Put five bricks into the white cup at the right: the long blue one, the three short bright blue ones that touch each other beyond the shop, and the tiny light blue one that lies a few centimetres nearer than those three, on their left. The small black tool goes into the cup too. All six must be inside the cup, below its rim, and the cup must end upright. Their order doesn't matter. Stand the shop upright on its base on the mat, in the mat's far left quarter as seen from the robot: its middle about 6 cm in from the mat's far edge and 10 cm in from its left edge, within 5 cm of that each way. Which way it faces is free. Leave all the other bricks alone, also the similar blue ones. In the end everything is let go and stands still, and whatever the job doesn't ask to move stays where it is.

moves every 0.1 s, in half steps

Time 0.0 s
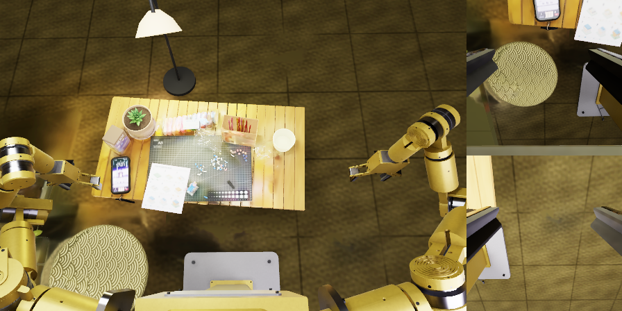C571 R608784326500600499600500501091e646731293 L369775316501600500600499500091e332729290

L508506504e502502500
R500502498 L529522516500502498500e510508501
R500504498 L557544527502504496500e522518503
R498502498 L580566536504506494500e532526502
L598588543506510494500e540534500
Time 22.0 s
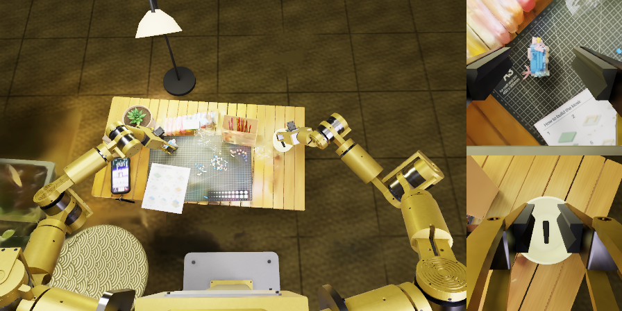C571 R545823388485588545594500533025e612736303 L425830380526593526573499431066e362736299

R502480504
R502492502
hold
hold
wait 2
R461516480500488500500e484506497
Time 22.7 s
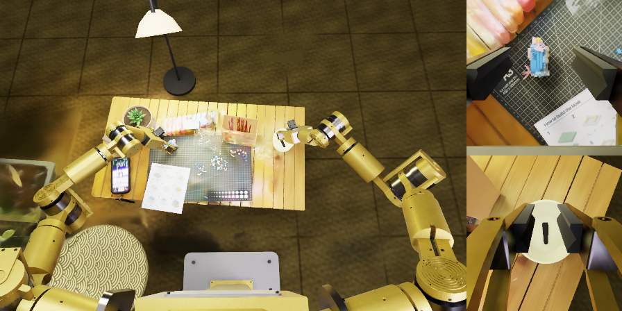C571 R544822388484588545594499534025e611735303 L425830380526593526573499431066e362736299

R360550420500462500500e445526487
R250576340500434504500e397544472
R318550378500454504500e425530478
R302536345502450506500e416530467
R232534275509424511500e385534450
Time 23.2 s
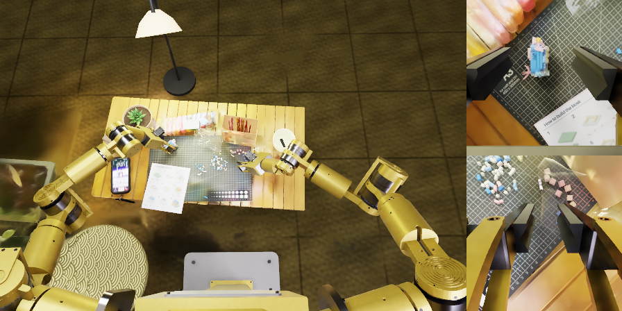C571 R493835354462586534566499575025e594742298 L425830380526593526573499431066e362736299

R309516329503450510500e418522461
R358498356503462510500e436514466
R378494377508464508500e446510469
R428494420502480506500e465506480
R483498481
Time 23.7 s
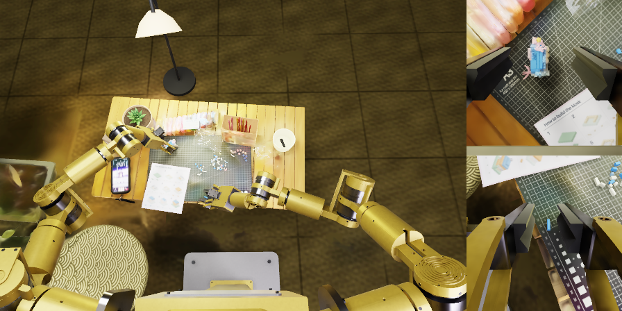C571 R462835323447582523540500591025e579746290 L425830380526593526573499431066e362736299

hold
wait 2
R500506502500500498495
R498510504500500500495
R498512502
R500512500
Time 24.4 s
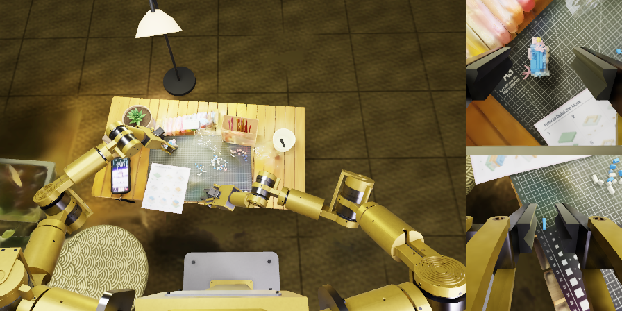C571 R462838325447582524541499591021e578746290 L425830380526593526573499431066e362736299

R500510500
R498508502
R498508500
R498508500
R498506500
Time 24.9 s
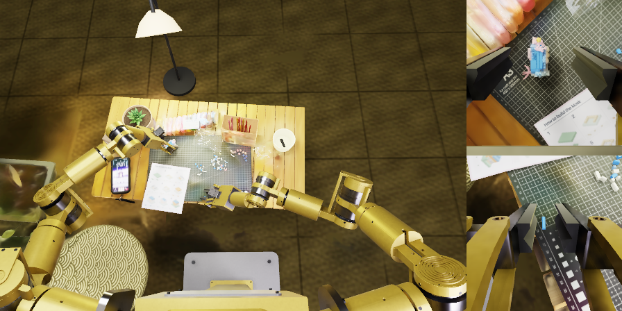C571 R462840325447582524541500591021e577747289 L425830380526593526573499431066e362736299

R500504500
R500504500
R500506498
R500506498
R500504500
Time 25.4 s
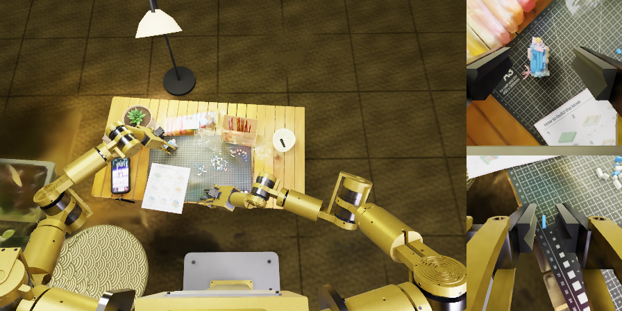C571 R462841325447582524541500591021e577747289 L425830380526593526573499431066e362736299

R500504500
R498504498
R500506498
R500506500
R500504500
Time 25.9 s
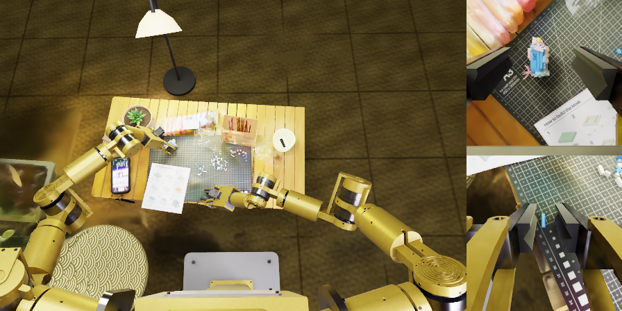C571 R462842325447582524541500591021e577747288 L425830380526593526573499431066e362736299

R500504498
R498504498
R500504500
hold
hold
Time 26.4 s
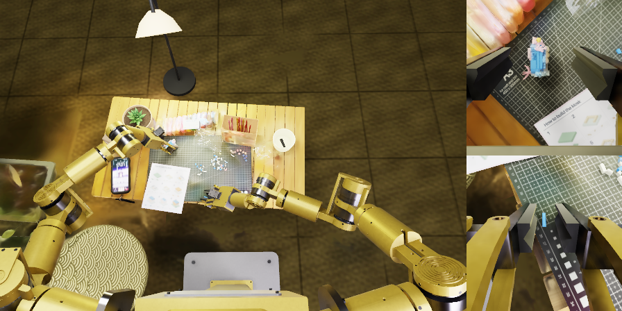C571 R462843325447582524541500591021e576747288 L425830380526593526573499431066e362736299

hold
hold
R500502500500500500479
R500500500500500500479
R500500500500500498491
hold
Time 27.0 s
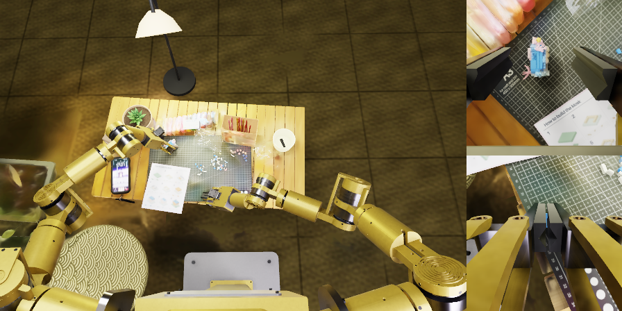C571 R462843325447582523541500591002e576747288 L425830380526593526573499431066e362736299

hold
hold
R500488500
R500476500
R500472502
R500472502
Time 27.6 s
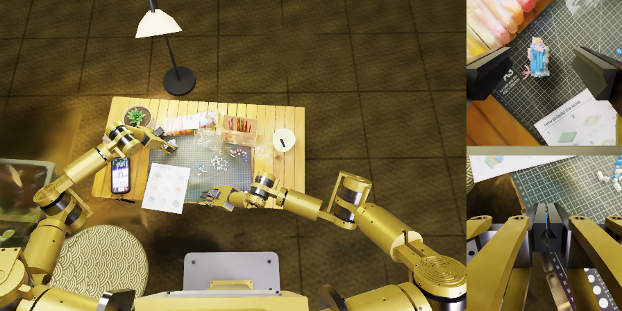C571 R462839324448582523541500591002e577747289 L425830380526593526573499431066e362736299

R500474502
R500486502
R500496502
hold
hold
R536506538498510496498e513494511
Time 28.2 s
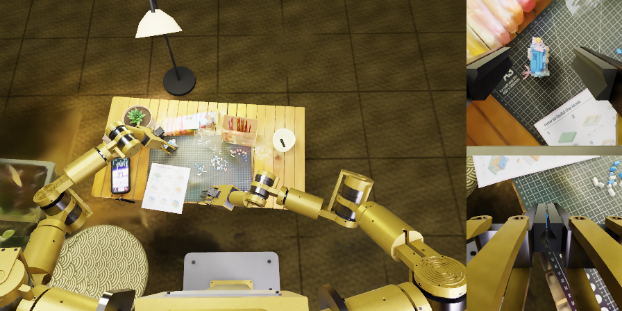C571 R463837325448582524542500591002e579745291 L425830380526593526573499431066e362736299

R631514627491534485498e546478541
R745504718485562475498e584452571
R672494654493544484498e559464549
R698466659493550486498e571452550
R776432685485574485498e599430561
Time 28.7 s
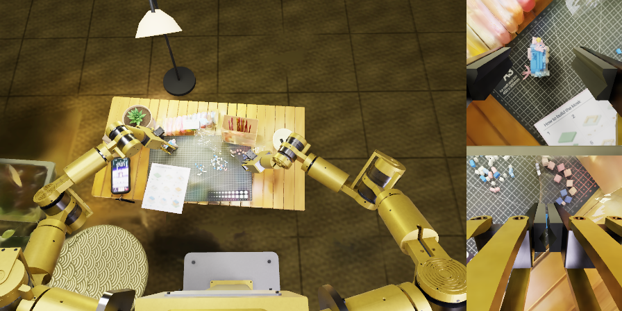C571 R514834365475592530579501562002e594736303 L425830380526593526573499431066e362736299

R693442637494550492498e572450540
R651444592496540496498e559458525
R631448565494538498498e549460521
R576464546500520498498e531476512
R517492511
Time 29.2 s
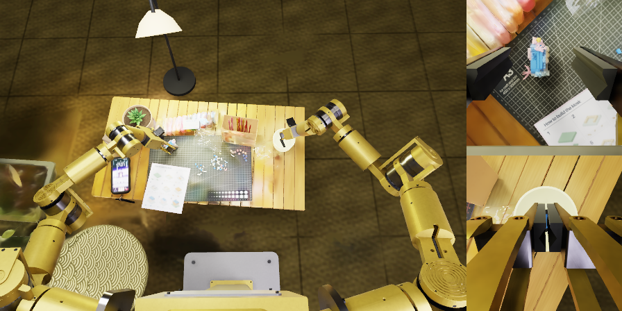C571 R546822386488594533594499535002e607726310 L425830380526593526573499431066e362736299

hold
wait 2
R498530502e492510496
R496586498e473530484
R499602488e471536480
R499558484e485522487
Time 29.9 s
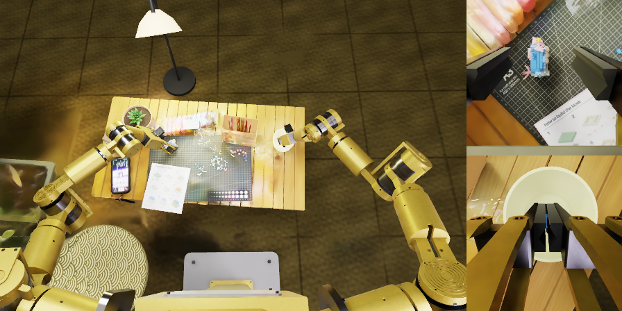C571 R546837385488594532594500535002e603731307 L425830380526593526573499431066e362736299

R498516492
hold
hold
hold
hold
R500488500500500500524
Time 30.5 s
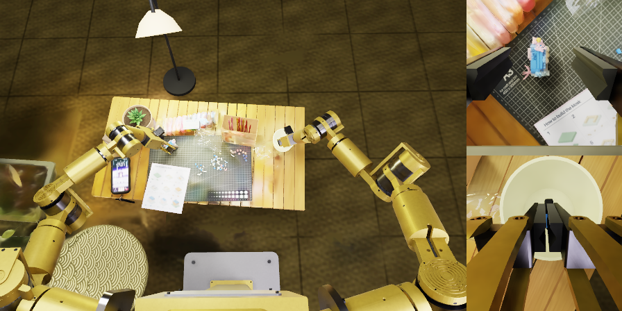C571 R545837384488594532594500535004e603731307 L425830380526593526573499431066e362736299

R500476500500500500524
R498470502500500502519
R502470502
R504470502
R502472502
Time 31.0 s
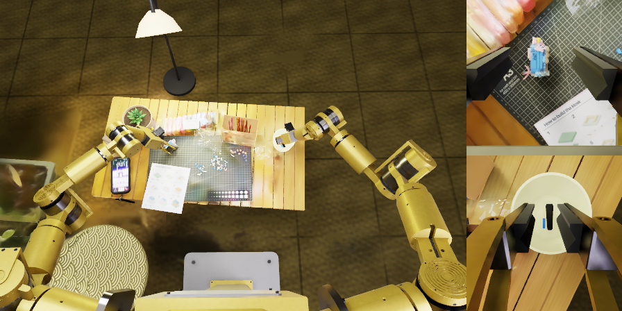C571 R545830384488594532594500535025e606729308 L425830380526593526573499431066e362736299

R502478504
R500476502
R500472500
R502470504
R502470504
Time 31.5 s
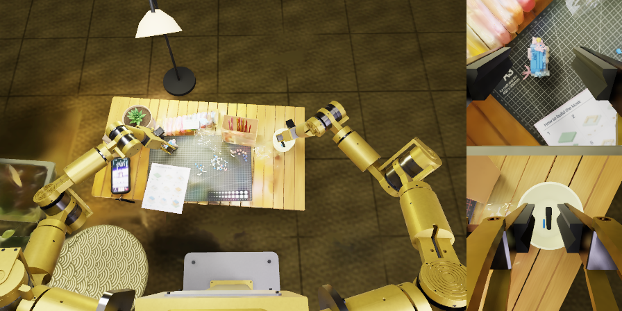C571 R545823384488594532594500535025e607726310 L425830380526593526573499431066e362736299

R502470502
R500470502
R500476502
R500488502
hold
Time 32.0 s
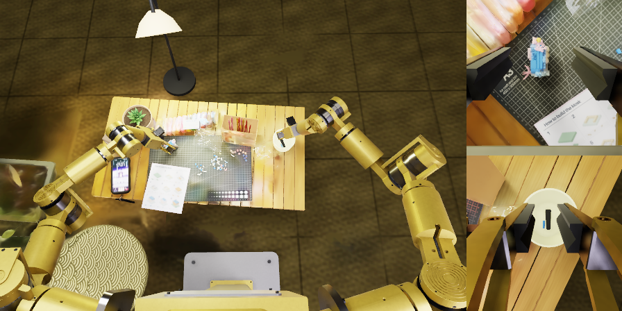C571 R545818385487594532594500535025e609724310 L425830380526593526573499431066e362735299

hold
hold
L502474500e490494501
L500428500e479480509
L500416504e477476511
L500454508e486486505
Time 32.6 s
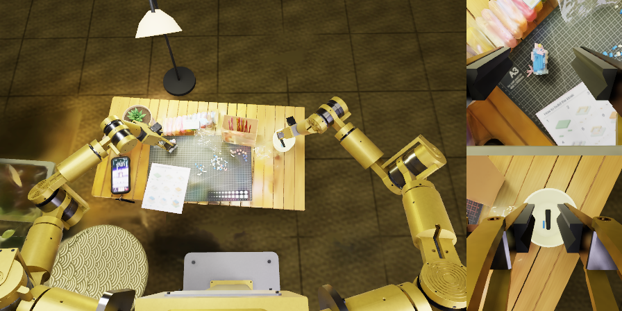C571 R545818385487594532594500535025e609724311 L425819379525593526573500431066e360733301

L500488504
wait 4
L500504500e500504498
L502514494500496502500e504510494
L505524488500490504500e511518491
L509536480502488506500e519526487
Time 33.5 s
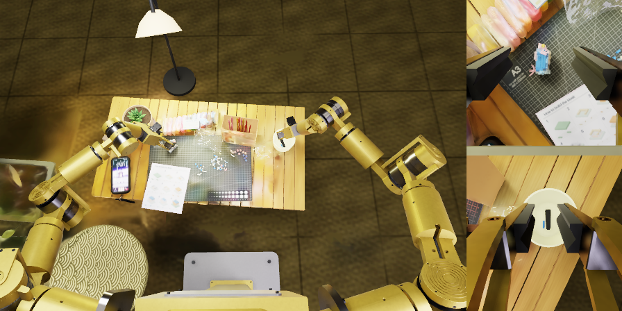C571 R545818385487594532594500535025e609724311 L424820380522593529577502436066e361734300

L513542475502486508500e525532483
L520546469502482508500e531536480
L528546467506480506500e535540474
L536542464508480504500e536542468
L544538460508478500500e538544466
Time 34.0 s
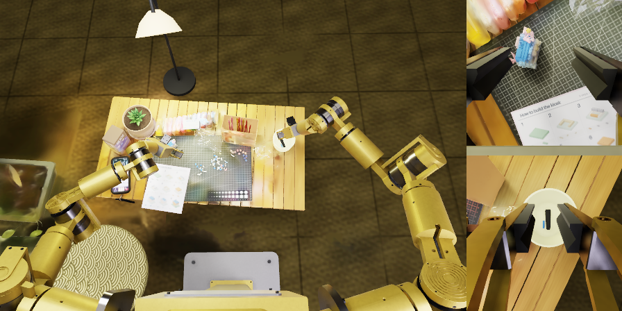C571 R545818385487594532594500535025e609724311 L429830374510592538588509454066e369744293

L552530461510478497500e538544460
L556522459512480495500e536542458
L560514459513480491500e536538458
L560506459511480489500e534534458
L556498465511482489500e532530460
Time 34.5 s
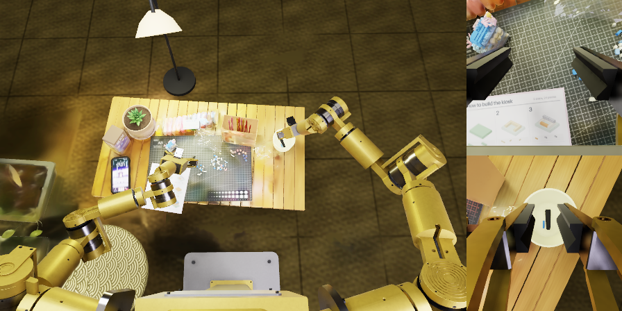C571 R545818385487594532594500535025e609724311 L443833366507586551597507476066e378753283

L556494467511486487500e526526463
L546494470509488488500e520520469
L533496476506492492500e515514477
L521498485502496494500e509508486
L508500492e502504494
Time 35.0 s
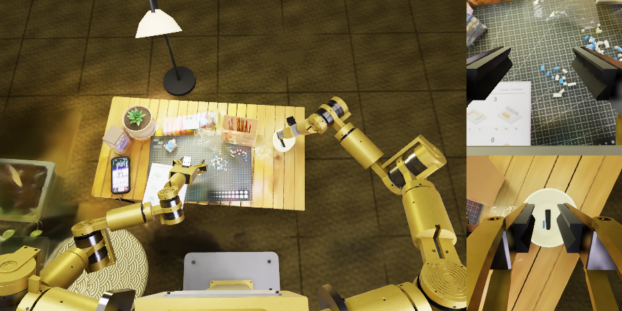C571 R545818385487594532594500535025e609724311 L451832361509582556599500484066e382758277

hold
hold
hold
hold
L502508502500496500460
L500516502500492500460
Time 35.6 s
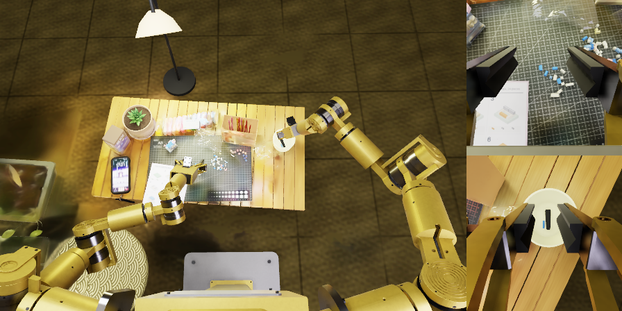C571 R545818385487594532594500535025e609724311 L452832361508582557599500486046e383758277

L500516502500492500460
L502514500500494500479
L502512500500494500495
L502512502500494500500
L502510502
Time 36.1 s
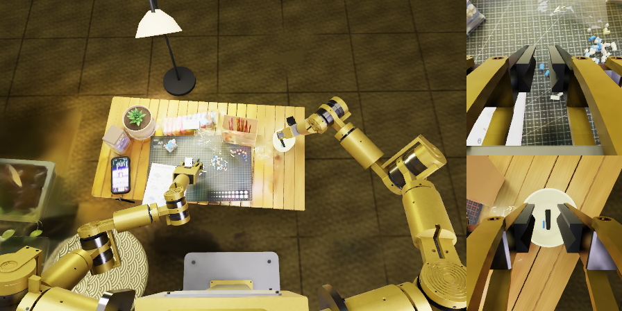C571 R545818385487594532594500535025e609724311 L452836361505582557600499493014e387758276

L502508500500496500500
L500508500
L502508500500496500500
L500508502
L502506500500498502500
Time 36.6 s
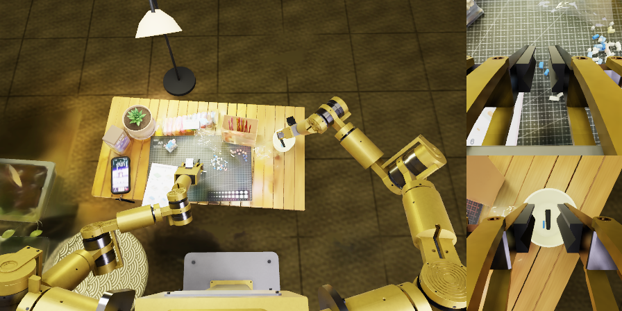C571 R545818385487594532594500535025e609724311 L452838361503582557600499496014e389758276

L500504500
L502504500500498500500
L500506502
L502504502500498500500
L502504500
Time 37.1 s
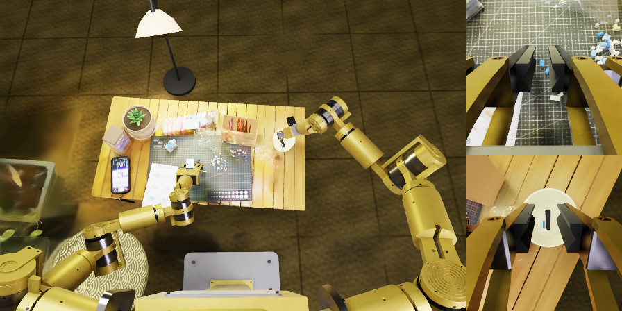C571 R545818385487594532594500535025e609724311 L451840361501582557600500498014e391758275

L502504500500498500500
L500504502500496500500
L502504502
L502504500
L500504500502498500500
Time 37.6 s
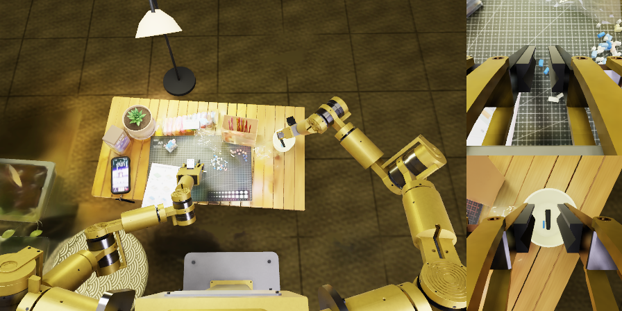C571 R545818385487594532594500535025e609724311 L451841362500582557600500501014e392758275

L500504502
L502504500500498500500
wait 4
L498500500
L496502500
L494502500
L494502500
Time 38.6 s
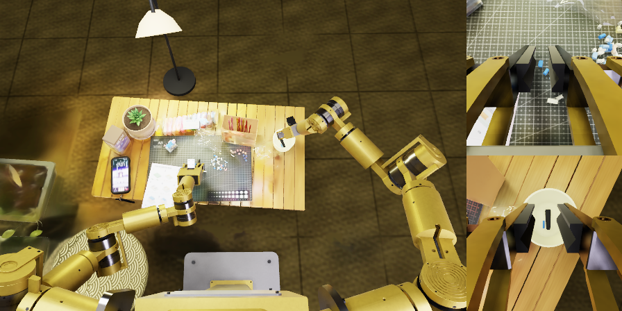C571 R545818385487594532594500535025e609724311 L451841362499582557600500502014e393758275

L496502500
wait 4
L498500502
L496500504
L496500504
L498500504
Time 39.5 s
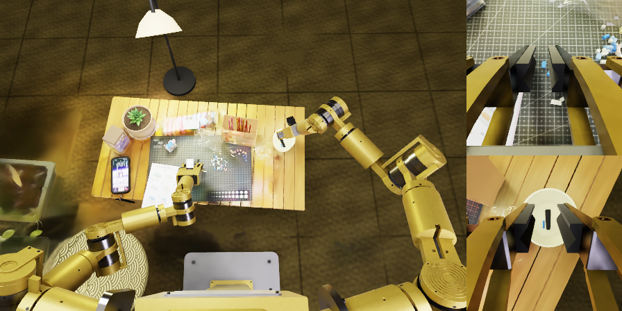C571 R545818385487594532594500535025e609724311 L451841362499582558600500502014e392758275

L500502502
L502504500
L502504498
L502504498
L502504498
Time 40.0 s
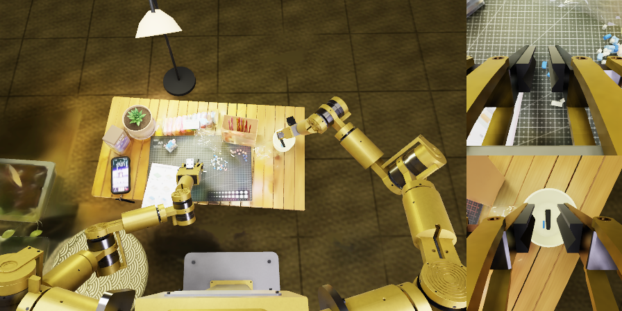C571 R545818385487594532594500535025e609724311 L450842363499582558600500502014e392758275

L502504498
L502504498
hold
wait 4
L502500500
L504500500
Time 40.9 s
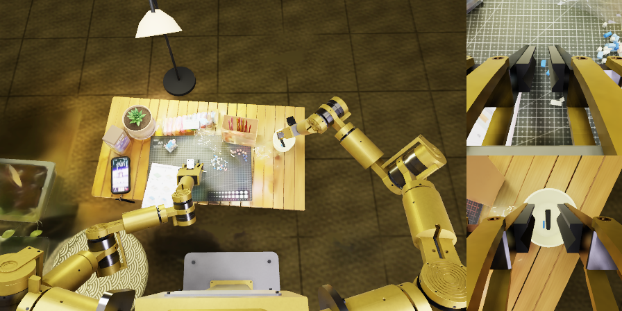C571 R545818385487594532594500535025e609724311 L451843362499582557600500502014e393758275

hold
hold
hold
hold
L500500500500500500491
L500500500500500500491
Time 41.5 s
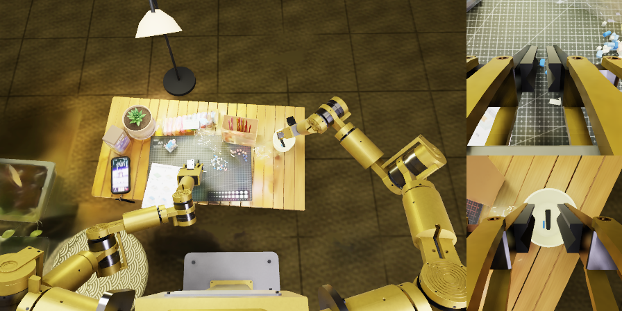C571 R545818385487594532594500535025e609724311 L451843362499582557600500502006e393758275

L500500500500500500495
hold
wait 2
L500488500
L500476500
L500472502
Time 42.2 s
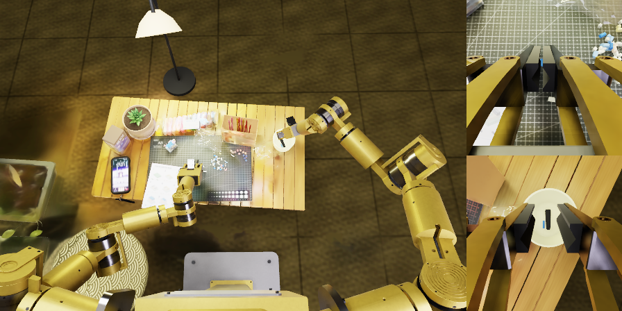C571 R545818385487594532594500535025e609724311 L452840361499582557600500501003e393758275

L500478502
L500490502
hold
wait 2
L537498484500516500500e498498502
L618498434502550500500e494498506
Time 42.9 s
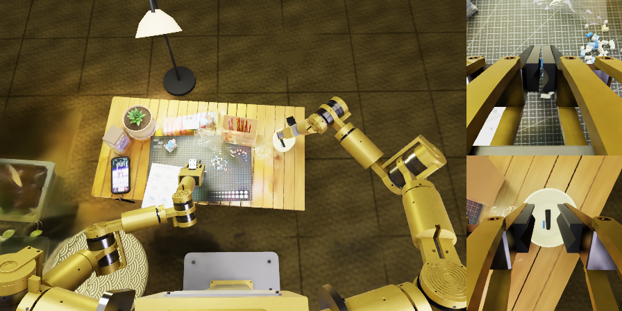C571 R545818385487594532594500535025e609724311 L458838359505582557600500491003e392757276

L665508379500572500500e490498505
L627516379498560502500e492498504
L549508443500526500500e496500502
L507502490
hold
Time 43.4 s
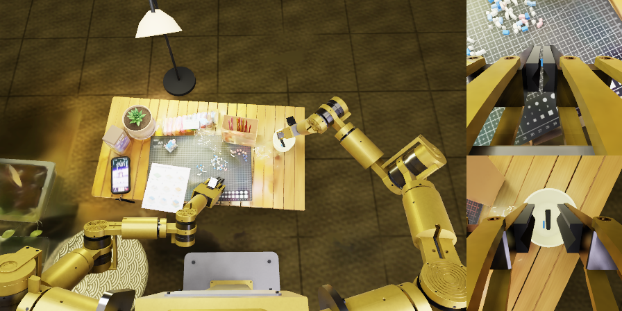C571 R545818385487594532594500535025e609724311 L479840341524582552591499459003e391757276

hold
hold
L500504498
L500506498
L500506500
L500504500
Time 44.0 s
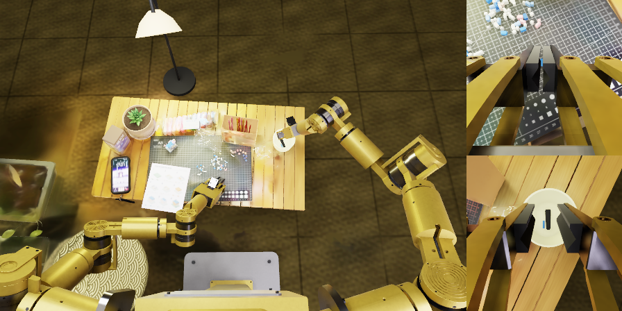C571 R545818385487594532594500535025e609724311 L480840341524582552591499459003e391757276

L498506500
L500506498
L500506500
L500504500
L498504500
